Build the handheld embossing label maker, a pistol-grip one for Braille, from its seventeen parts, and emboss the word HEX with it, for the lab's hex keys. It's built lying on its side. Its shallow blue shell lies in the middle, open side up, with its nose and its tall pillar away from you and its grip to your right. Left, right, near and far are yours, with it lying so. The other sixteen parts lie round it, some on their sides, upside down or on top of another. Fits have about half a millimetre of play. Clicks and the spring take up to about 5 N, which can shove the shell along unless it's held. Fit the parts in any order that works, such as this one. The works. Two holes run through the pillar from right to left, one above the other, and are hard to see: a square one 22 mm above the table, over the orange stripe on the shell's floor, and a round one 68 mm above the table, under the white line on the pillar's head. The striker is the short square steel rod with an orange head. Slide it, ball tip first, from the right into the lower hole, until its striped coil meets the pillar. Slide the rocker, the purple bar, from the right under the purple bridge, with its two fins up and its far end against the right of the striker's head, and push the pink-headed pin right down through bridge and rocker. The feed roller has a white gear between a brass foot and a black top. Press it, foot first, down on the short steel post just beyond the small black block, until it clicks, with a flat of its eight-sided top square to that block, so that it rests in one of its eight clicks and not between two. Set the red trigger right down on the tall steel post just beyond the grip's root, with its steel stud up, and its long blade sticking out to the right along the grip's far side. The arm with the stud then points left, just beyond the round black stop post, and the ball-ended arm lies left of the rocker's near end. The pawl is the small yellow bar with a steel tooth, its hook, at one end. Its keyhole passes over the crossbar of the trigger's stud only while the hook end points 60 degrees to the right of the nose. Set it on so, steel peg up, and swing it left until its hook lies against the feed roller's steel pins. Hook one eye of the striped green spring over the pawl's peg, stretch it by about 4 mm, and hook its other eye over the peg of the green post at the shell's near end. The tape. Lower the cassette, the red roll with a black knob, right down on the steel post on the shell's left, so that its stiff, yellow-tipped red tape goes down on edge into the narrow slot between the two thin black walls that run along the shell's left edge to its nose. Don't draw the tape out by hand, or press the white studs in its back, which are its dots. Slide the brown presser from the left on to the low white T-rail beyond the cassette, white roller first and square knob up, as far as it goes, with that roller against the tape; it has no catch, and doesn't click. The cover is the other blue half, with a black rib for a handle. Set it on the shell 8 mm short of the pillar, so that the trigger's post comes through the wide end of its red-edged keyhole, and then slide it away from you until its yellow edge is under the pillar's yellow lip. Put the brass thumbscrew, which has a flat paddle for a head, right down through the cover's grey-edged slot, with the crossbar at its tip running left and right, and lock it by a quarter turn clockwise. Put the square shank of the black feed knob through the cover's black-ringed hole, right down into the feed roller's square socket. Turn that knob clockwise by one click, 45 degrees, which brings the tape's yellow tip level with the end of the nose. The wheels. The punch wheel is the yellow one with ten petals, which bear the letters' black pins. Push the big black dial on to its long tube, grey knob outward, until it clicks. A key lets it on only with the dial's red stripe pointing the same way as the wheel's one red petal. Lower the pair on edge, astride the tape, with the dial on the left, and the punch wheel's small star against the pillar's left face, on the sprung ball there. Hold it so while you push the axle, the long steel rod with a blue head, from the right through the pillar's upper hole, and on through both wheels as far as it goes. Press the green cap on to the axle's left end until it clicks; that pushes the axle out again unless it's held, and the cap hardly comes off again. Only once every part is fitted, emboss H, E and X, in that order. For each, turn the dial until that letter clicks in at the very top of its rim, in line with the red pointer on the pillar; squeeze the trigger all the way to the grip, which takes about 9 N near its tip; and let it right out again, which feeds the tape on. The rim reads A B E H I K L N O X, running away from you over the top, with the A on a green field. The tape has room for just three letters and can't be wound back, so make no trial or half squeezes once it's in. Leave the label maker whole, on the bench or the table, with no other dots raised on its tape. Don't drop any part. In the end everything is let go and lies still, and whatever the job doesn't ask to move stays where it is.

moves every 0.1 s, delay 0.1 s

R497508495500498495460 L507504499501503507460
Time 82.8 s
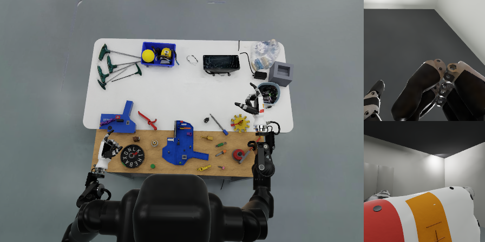C573 R571740354427451548556498583096e587755238 L429781311563450559451533581100e406749208

R493515491500496489460 L513507499503507514460
R492523487500495484460 L514508500503509517460
R491526485500494482472 L514508501503508517469e500502506
R491528484500494482483 L515508500504508517481e502503504
R490527484500494482500 L516509500503508516500
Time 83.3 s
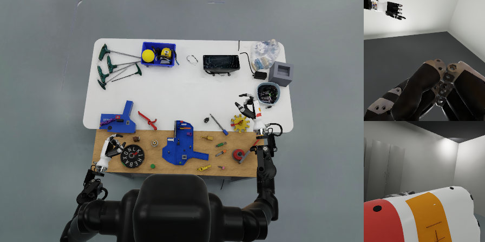C573 R566749349414470541547484587028e590753235 L436785310581467548456517588028e405749210

R490527484500493483500 L516508500504508516500
R491526484501493483500 L515507500504509517500
R491527484501492482500 L515506500504509517500
R491526484501492482500 L515506501504508517500
R491525485501492483500 L515507501503508517500e497500504
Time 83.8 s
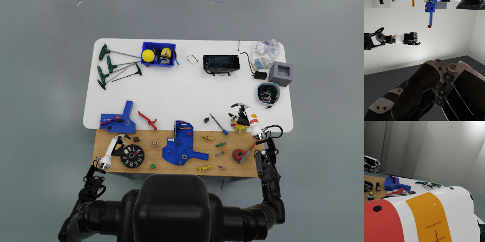C573 R560763341404499529528470591027e595750232 L444790309594491533467499594026e403748213

R491525484501492483500 L516507500503509517500
R491526484502491483500 L516506501504509516500
R490525484502491484500 L516507500504509517500
R490524486501491484500 L515506501504508517500
R490523486502490484500 L515506501504508517500
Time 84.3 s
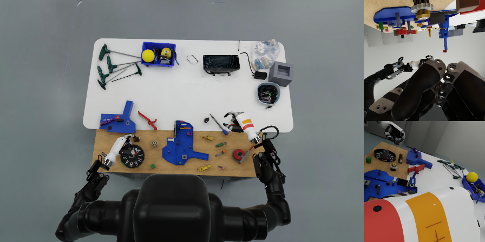C573 R555776332405528514503463593026e599747232 L452795308596520518485487598026e400748216

R490523486502489484500 L516506501504509517500
R490524485501489484500 L516506501504509517500
R490523486502489484500 L515505501504508517500
R489522486502489485500 L516505501504508517500
R489522486501488485500e507490510 L517506501504509516500
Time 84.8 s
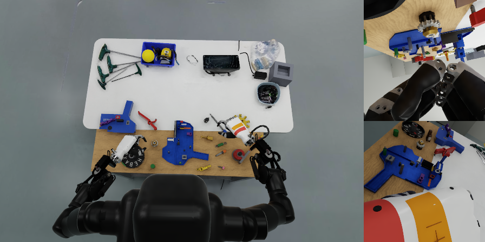C573 R550789325416555497474464590026e601745234 L460800307587549505506479598026e398747220

R489522486501488485500e507489512 L516506502504509516500
R491523486501488485500 L516506502504509517500
R490524486501487485500 L517506502504509517500
R491524489500489487500 L516508502504508515500
R492521492500491491500 L515508503504506511500
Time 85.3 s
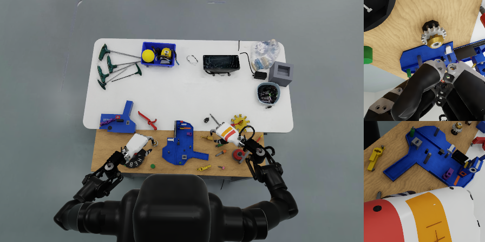C573 R545802317437575482446475581026e603742239 L467806306568573496528479594026e398748227

R493518493500493493500 L512508502503505509500
R495515496500496496500e500497511 L507510502501503505500e498498517
R497513500e500496510 L503511502e496496516
R502512501 L495509507
R501509501 L497508504
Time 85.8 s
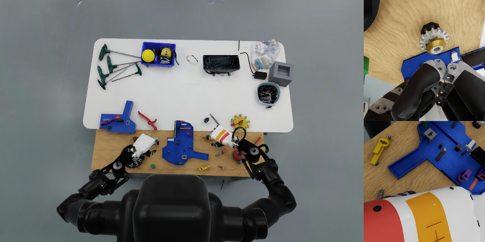C573 R543811314445580476438480576026e602741244 L472811306560580494536480591026e399748233

R499506500 L500506501
R499505500 L502505500e498497509
R499505500e500497506 L502506500e497496510
R499506500e500497507 L496505505
R501506501 L498506503
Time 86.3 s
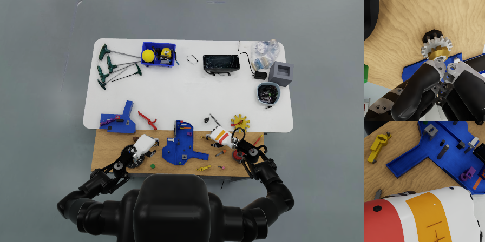C573 R542814314445580476438480576026e601742245 L472814306560580494536480591026e399748236

R501504501 L500504501
L502501500
L501500501e498498505
Le498497505
L498499503
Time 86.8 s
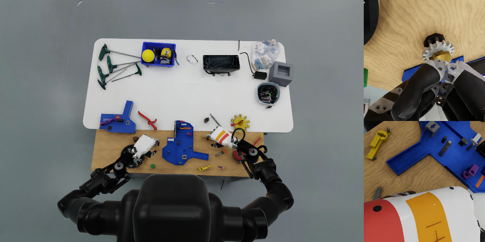C573 R543816314445580476438480576026e600742246 L472816306560580494536480591026e399748237

L498500502
hold
hold
hold
hold
R499502500 L500502499
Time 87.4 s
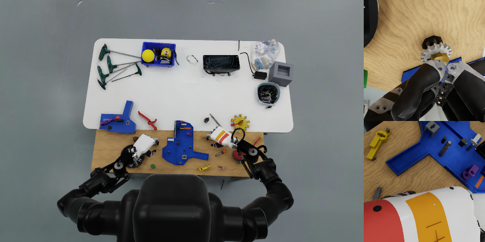C573 R543816315445580476438480576026e600742246 L471816307560580494536480591026e399748238

R499505500 L500504499
R499506499 L500505498
R499504499 L501503498
R499504499 L501503497e498498505
R499506499 L501505497e498497506
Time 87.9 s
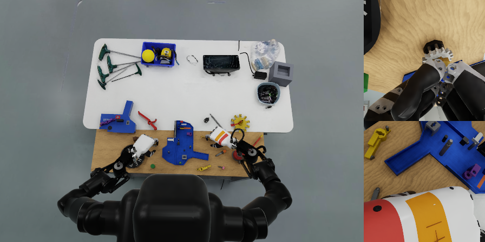C573 R542818314445580477438480576026e599743247 L471818306560580494536480591026e399748238

R499507498e499498505 L497504501
R499504499e501496505 L498502501
R502504500 L499503499
R502505501 L500504498
R500506499 L501505497
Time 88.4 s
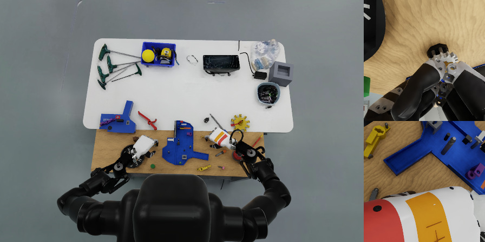C573 R542820314445580477438480576026e598743248 L470819306560580495536480591026e398747239

R499504499 L502504497
R499504499 L501504497e499498505
R499505499 L501505497e499498506
R499506498 L497504502
R499505499e500498505 L499503501
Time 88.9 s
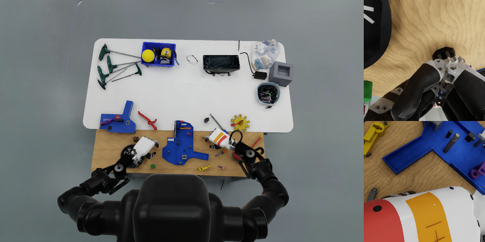C573 R542822314445580477438480576026e597744249 L470822305560580494536480591026e398747240

R500503499e501497506 L501503498
R502502501 L501505497
R503502501 L501506497
R501502501 L501505497
R500502500 L502503498
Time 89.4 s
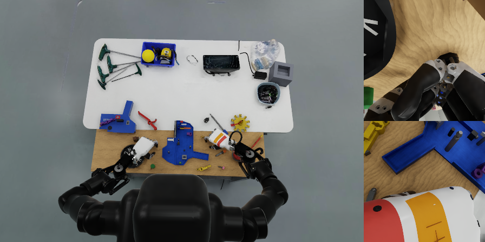C573 R542824313445580476438480576026e597744250 L470823305559580495536480591026e399748240

R500502500 L501504498
R500503500 L501504498
R500500500 L500500500
L500500500
hold
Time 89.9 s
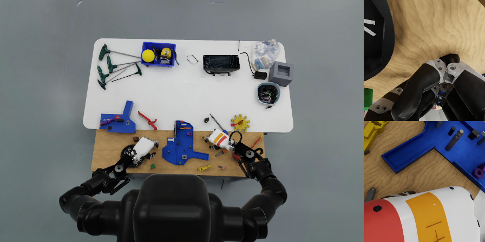C573 R541825313445580476438479576026e596744250 L470824305560580494536480591026e399748240

hold
R502502500
R501503500
R500503500
R500500500
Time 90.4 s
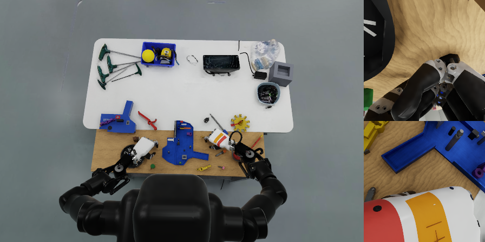C573 R542825313445580476438479575026e596744250 L470824305560580494536480591026e399748240

hold
R500499499
hold
hold
hold
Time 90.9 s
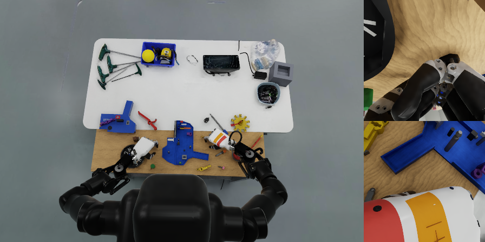C573 R541824314445580477438479576026e597744250 L470824305560580494536480591026e399748240

hold
R501493499 L503492497
R501484499 L505484495
R514478496498502499510 L493475495501501502500
R528478493495505497510 L481471497500501504500
R536483491494506496500 L470476501500501506500
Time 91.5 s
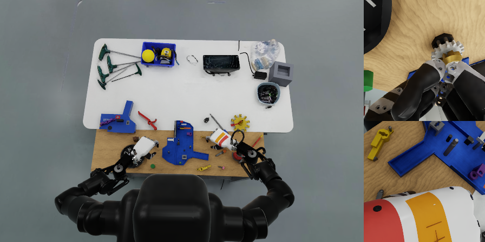C573 R545818312445580475439483578026e602739248 L470816304559580494537480591026e396744240

R534487491494506497500 L466482503500502507500
R533490491494506497500 L465485504500502508500
R528492492494505497500 L465483506500502507500
R525493493495505497500 L465483506500502507500
R522493495496505497500 L465484506501502507500
